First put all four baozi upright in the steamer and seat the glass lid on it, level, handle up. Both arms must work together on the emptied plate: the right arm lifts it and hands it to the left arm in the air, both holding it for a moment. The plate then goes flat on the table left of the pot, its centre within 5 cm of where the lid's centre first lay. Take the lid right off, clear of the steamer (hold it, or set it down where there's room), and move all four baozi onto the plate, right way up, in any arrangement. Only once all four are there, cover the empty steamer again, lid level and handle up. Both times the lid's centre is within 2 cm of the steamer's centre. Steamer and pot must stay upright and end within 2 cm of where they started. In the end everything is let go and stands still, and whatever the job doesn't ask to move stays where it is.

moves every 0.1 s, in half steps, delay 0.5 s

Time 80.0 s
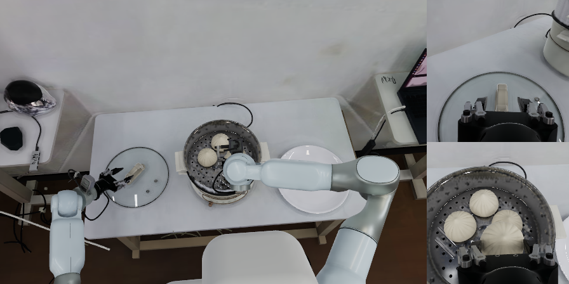C562 R510792384499586550600500503071e598709329 L404826391547561563580500440057e388770256

R482528495
R490524498
R494522500e490494506
R496520498e490492506
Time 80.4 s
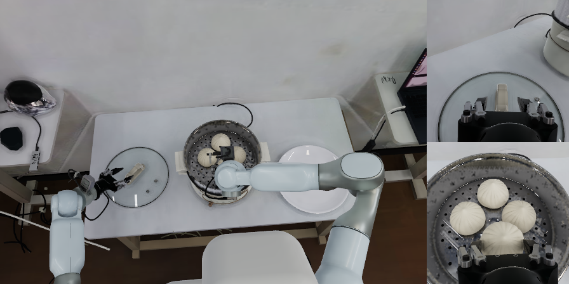C562 R505800382499587550600500503071e592711333 L404826391547561563580500440057e388770256

R496514500
R496514502
R496516500
R496518500
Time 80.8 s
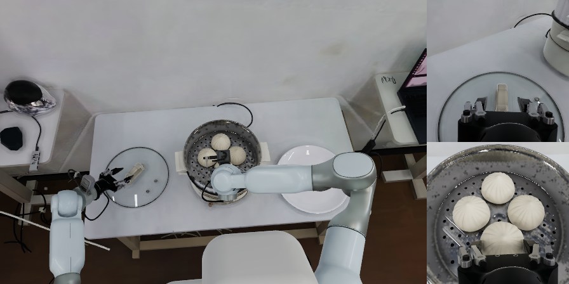C562 R502806382499587550600500503071e588713334 L404826391547561563580500440057e388770256

R496512500
R498506500500500502520
R496502500500500502520
R498502500500500500515e496492502
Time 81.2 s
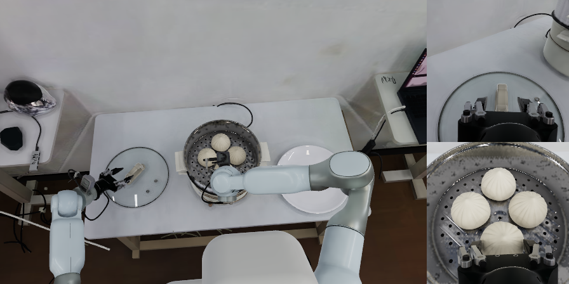C562 R502809382499587550600499503071e587713335 L404826391547561563580500440057e388770256

Re496492502
hold
hold
hold
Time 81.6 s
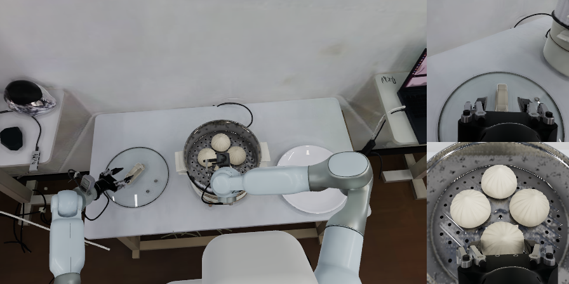C562 R502810382499587550600500503080e587713335 L404826391547561563580500440057e388770256

hold
hold
hold
hold
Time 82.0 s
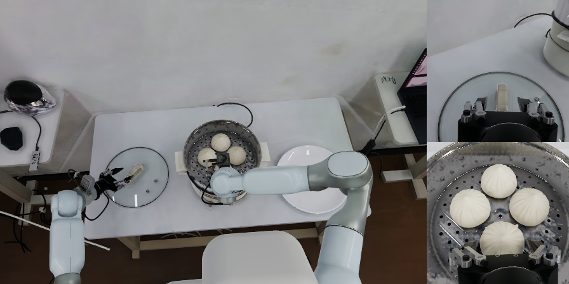C562 R502811382499587550600500503089e586713335 L404826391547561563580500440057e388770256

L506514508
L511528515
L519538519498500500493
L519540521498500500493
L517536521500500500489
L515532519500500500493
L510518510500500500460
L504506504500498500460
L500500502500498500466
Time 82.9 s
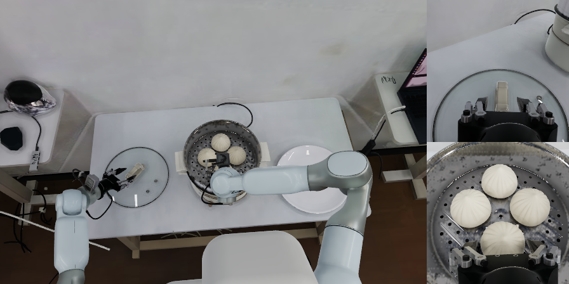C562 R502811382499587550600500503089e586713335 L406832394547562563580500439054e391771259

L500500500500500498481
L500500500500500498481
L500500500500500500481
L502484500
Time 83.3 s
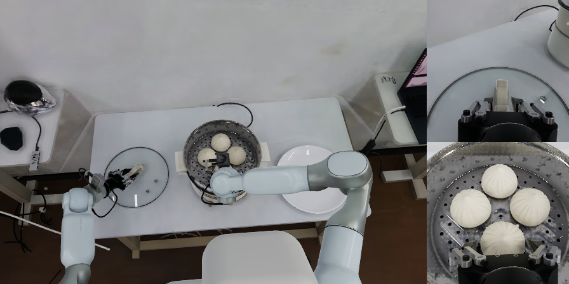C562 R502811382499587550600500503089e586713335 L409837397547562563580500439028e393773263

L502468500
L500440502
L498418508
L499418512506502498490
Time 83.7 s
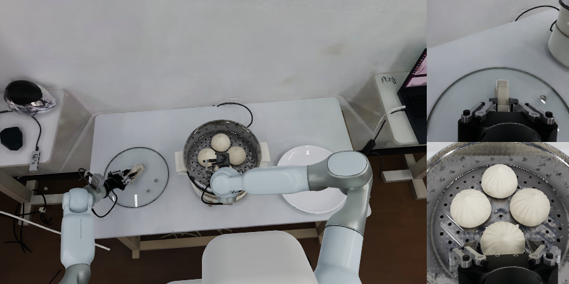C562 R502811382499587550600500503089e586713335 L409837397547562563580500440021e393772263

L502434510
L502460508
L500474508
L500484506
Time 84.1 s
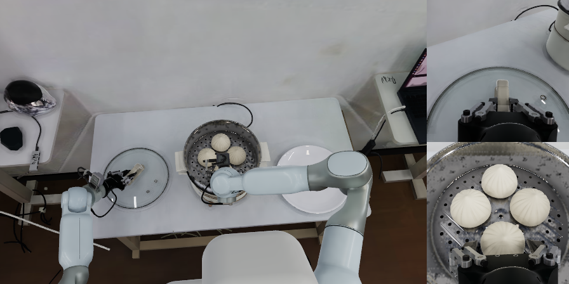C562 R502811382499587550600500503089e586713335 L409833395547564561580499440020e392772261

L500484506
L500484506
L500484506
L500486506
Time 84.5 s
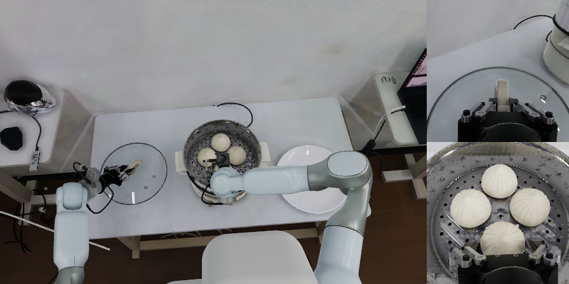C562 R502811382499587550600500503089e586713335 L409824396547563562580499440020e390770261

L500492504
L500494504
L500496502
hold
hold
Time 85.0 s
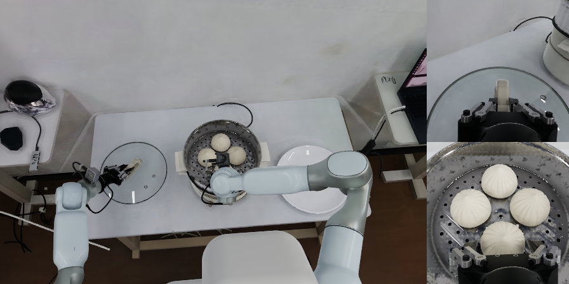C562 R502811382499587550600500503089e586713335 L409823396548562562580499440021e389770261

hold
hold
R500472500 L500470500500494500490
R500444500 L500442500500490500490
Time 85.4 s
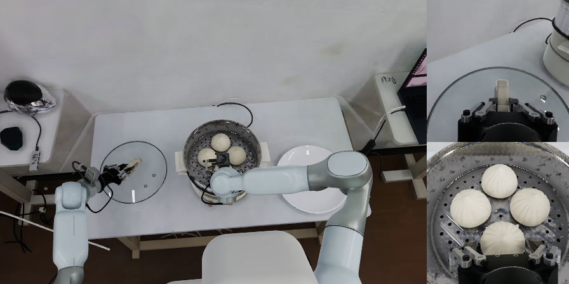C562 R502811382499587550600500503089e586712335 L409822397548562562580500439021e389770260

R508412506508500502500 L500406502502486502490
R516398509512500505500 L500388500502484502490
R526424511518500509500 L504394500504488500490
R533454514522502511500 L504414502502490500490
R540478506520502509500 L500430500500488502490e405392480
R528486503512502505500 L498460496500494506490
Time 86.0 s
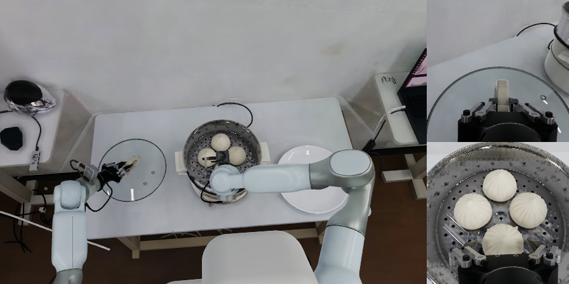C562 R502804381498587550600500503089e588709334 L408815397544562564583499444020e388769259

R532490503512504507500 L504464492498496506490
R536484508518506511500 L514452495496490500490e440398495
R546488504520506511500 L508432496500490506490e442386499
R532494501512504507500 L506456498500494506490
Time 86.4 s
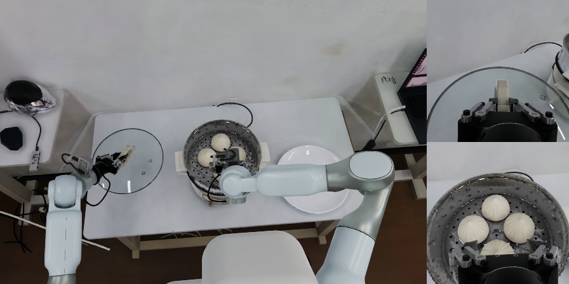C562 R506790384493579561600506503089e596704330 L408794398538560570588498453020e383764256

R544502498510510510494 L528470497500494502490
R558496505517518519494 L542464498500488500490
R550506498509514512500 L534468500500494502490e483448513
R550512496505516512494 L542482500500496504490e493472520
